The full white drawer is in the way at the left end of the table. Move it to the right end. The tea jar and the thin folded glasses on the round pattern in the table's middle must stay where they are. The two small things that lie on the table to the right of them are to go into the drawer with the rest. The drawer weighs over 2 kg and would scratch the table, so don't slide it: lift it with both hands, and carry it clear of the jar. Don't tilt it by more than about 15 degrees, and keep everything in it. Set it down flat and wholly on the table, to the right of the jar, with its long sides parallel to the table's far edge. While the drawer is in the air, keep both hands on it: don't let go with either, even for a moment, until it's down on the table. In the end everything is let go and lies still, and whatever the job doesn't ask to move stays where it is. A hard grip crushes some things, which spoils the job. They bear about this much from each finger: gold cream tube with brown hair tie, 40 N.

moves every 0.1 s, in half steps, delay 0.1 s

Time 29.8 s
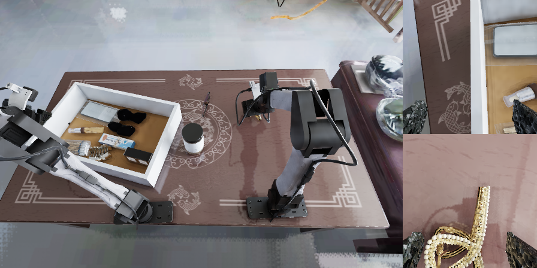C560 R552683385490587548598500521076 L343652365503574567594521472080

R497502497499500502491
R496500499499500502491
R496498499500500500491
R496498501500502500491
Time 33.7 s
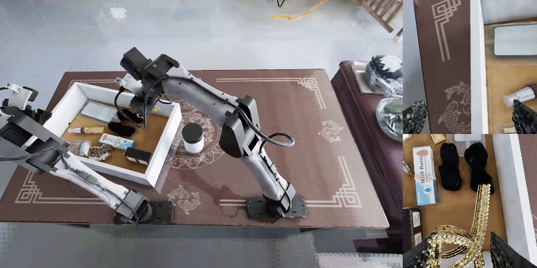C560 R441649357454588516536502593050 L343652365503574567594521472080

R472644494502480499500
R471640507507488506500
R468612512509490511500
R463586513511492513500
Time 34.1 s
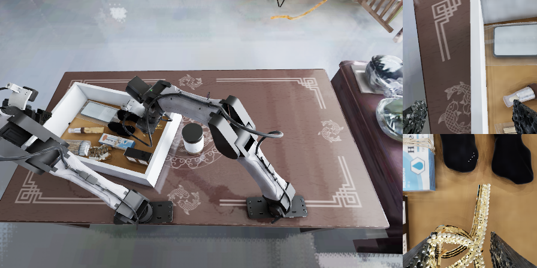C560 R441674354459591511532503595050 L343652365503574567594521472080

R463554513511492513500
R470536510509492511500
R477522508506492508500
R486516506505494505500
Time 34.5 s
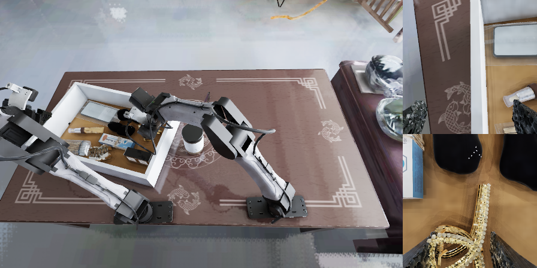C560 R438680355455588513531501595050 L343652365503574567594521472080

R491516504501494502500
R494516500502494501500
R496516499500494500500
R496516501502494501500
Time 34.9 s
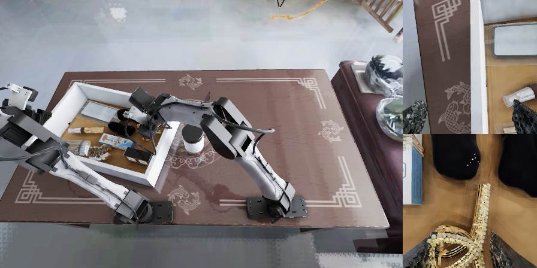C560 R437680356454587514531501595050 L343652365503574567594521472080

R498514499500494500500
R500510500
R500504500
hold
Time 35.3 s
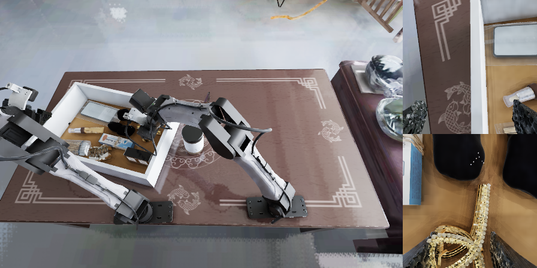C560 R437682355453587513528501596050 L343652365503574567594521472080

hold
hold
R501500502500500500520
R501500502500502500520
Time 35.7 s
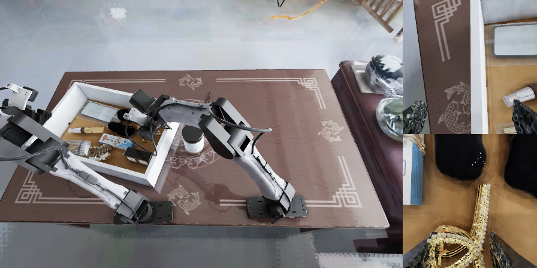C560 R437682355453587512527501596058 L343652365503574567594521472080

R501500502501502498512
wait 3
R506484500
R509470496497502495500
R511432499499504496500
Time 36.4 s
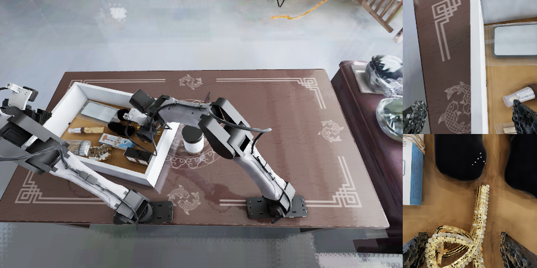C560 R437682355453588512527501596069 L343652365503574567594521472080

R510392503499508496500
R512378508504536499500
R519378507506564502500
R534396497506586500506
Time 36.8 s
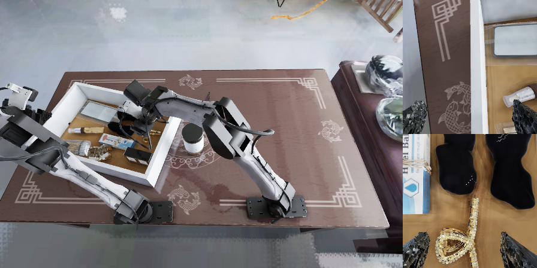C560 R436671358455587518537500593069 L343652365503574567594521472080

R536386491511596505506
R543378493516602509508
R554374498520606512506
R570384501522610512500
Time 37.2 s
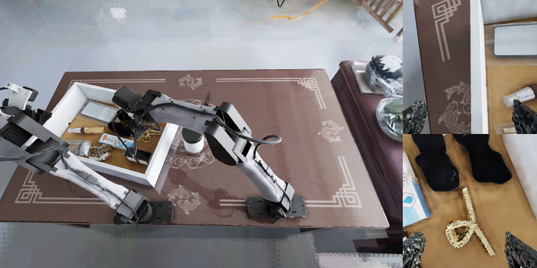C560 R438664354468587538571496570080 L343652365503574567594521472080

R586396497522610512500
R598414490520610510500
R604422485522610510500
R601428486524608511500 L502512501499500496500
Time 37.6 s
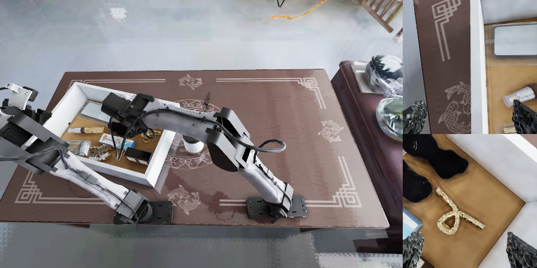C560 R446657352488583554596495528080 L343652365503574567594521472080

R597442485524606511500 L502524501498500493500
R595484485519590505500 L503540503497500487500
R598532481515576498500 L503556503495500480500
R585568484509550490500 L503570503493500473500
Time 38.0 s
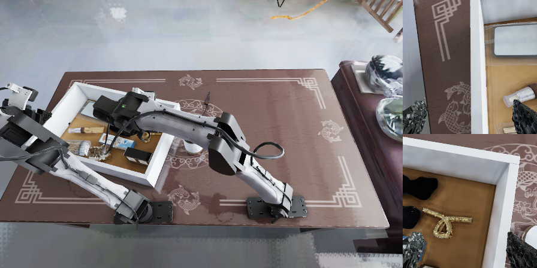C560 R453653350506579561599505484080 L343652365504575566594520472080

R563574488509528488500 L503582505492500469500
R536548496512514495495 L503580505492498469500
R513522504513508504495 L505572504494498469500
R505502505515506506491 L503560503497498474482
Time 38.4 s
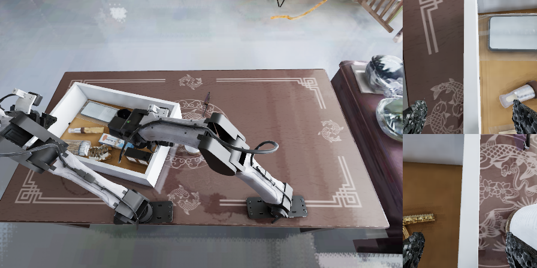C560 R462669348519579558597496474076 L343662365512577562595509471080

R507500504513504504491 L503556505500498477482
R512490503513504499491 L503544503501498482491
R513482504513504499492 L501534502502498484500
R514484502511504499495 L501526502502498486500
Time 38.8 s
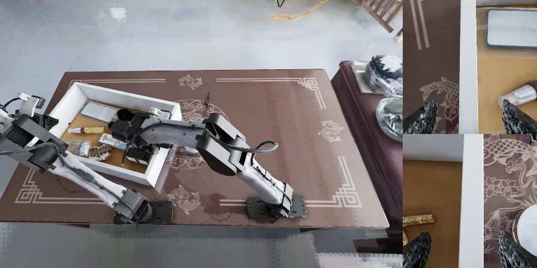C560 R461671348518579559597498474063 L343666365515578561596504471063

R514484502509504498500 L501524502502498486500
R515484500509504498500 L499526502501498488500
R513484499509504498500 L500526500501498488500
R513486499507504498500 L502526499501498488500
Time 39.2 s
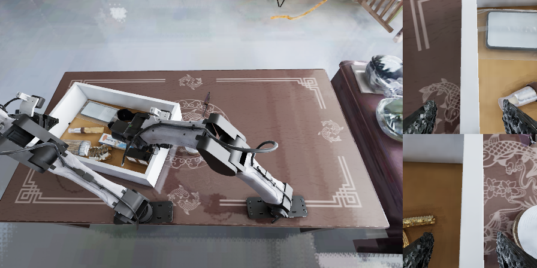C560 R461671348517577561596499473062 L343667366517577562596502472063

R510488501 L501514498500498492500
R511488499
R509490498 L499494502
R509490498 L501494502
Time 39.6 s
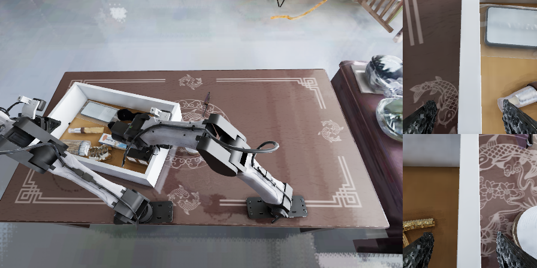C560 R462670348518576562596500472061 L343670365519576562596499473063

R506492500
R506492500
R504492499
R504492499
R504492499
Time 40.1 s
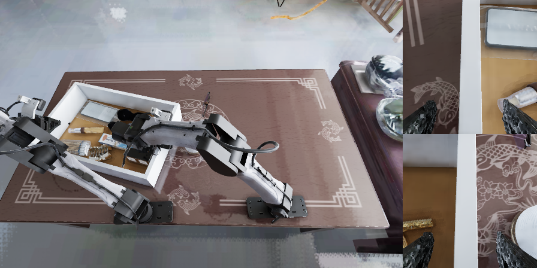C560 R462670348519576562596499472061 L343669365519576562596499473063

R502492501
R499492502
R498494501
hold
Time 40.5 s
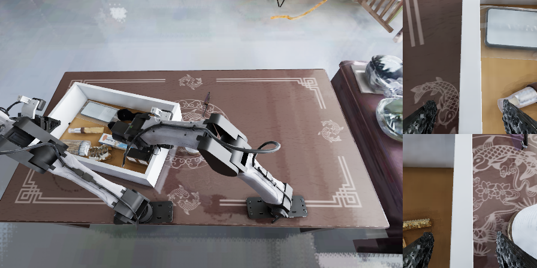C560 R463670348519576562596499472061 L343669365519576562596499473063

hold
R498498501
R498498501
R496498501
R496498501
R498498501501498502469 L501500498499500502467
R498498501501498502469 L501500498499500502467
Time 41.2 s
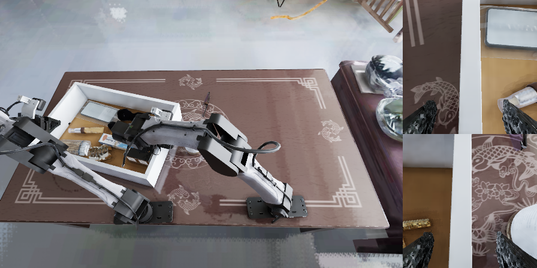C560 R463670348520576562596498472046 L343670365519576562596498473047

R498498501501498502460 L501500498499500502460
R498502501500498500470 L498496499501500502470
R498506501500498500485 L496498501501502504482
R500506500501500498487 L500502500500502500486
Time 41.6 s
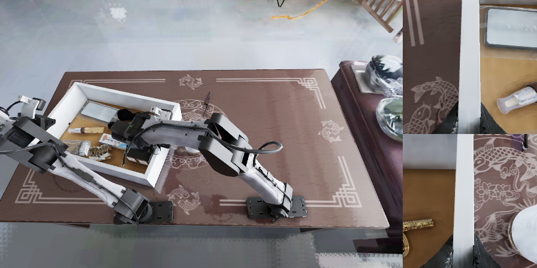C560 R462669348518576562596500472015 L343669365518576562596499473014

R500506500501500498487 L502502501500502500486
R500506500500500500487 L500502500500500500486
R500484508508500502490 L499466512511502505490
R498460516515500504490 L496430524522504510490
R498430522521502506490 L495388532532506513490
R498400529527502507490 L498348539543508518490
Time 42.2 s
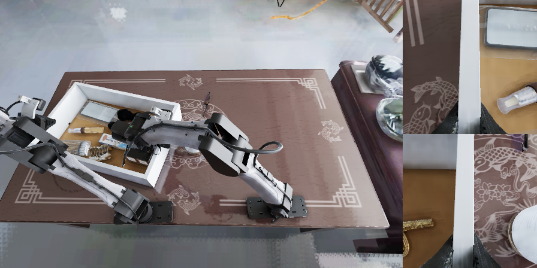C560 R462669348518576562596500473015 L343669365518576562596499473014

R502372532531502508490 L500316537544508520490
R503344534533502509490 L503284536548508522490
R505318549534494511490 L503264511548500522490
R512302563534486511490 L508262488547492519490
R515294573532478511490 L516270465545484517490
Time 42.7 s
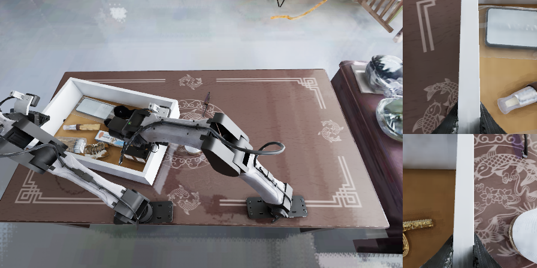C560 R462662350516575564597501475015 L342661363516576563597501475014

R513284580534474513490 L517258455544480520490
R506278585535472518490 L515246452545476525490
R498280589538472521490 L513244454546476529490
R496282582537476523490 L515252461543480531490
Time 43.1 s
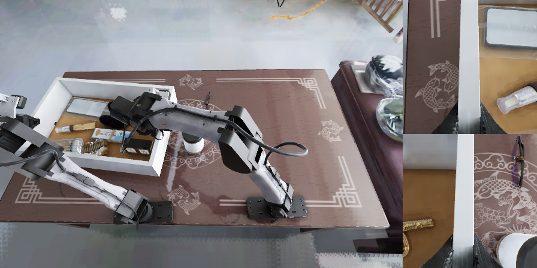C560 R464648357507575565600499491015 L343649351507576565600499490014

R494288573537480525490 L517260469543484533490
R505284555535490524490 L525260490541494532490
R519280538533496524490 L536258506539500531490
R556296532532502526490 L569268519539506533490
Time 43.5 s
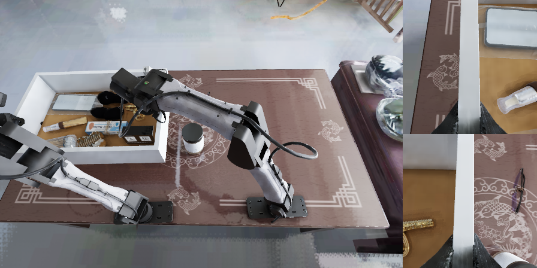C560 R465631362500575567600499502015 L345634344501575566600498501014

R587322532532504526490 L599288525540508534490
R622358532530506525490 L629330527537508533490
R647370530532508526490 L654348536539510531490
R655374539537508525490 L660352546543512533490
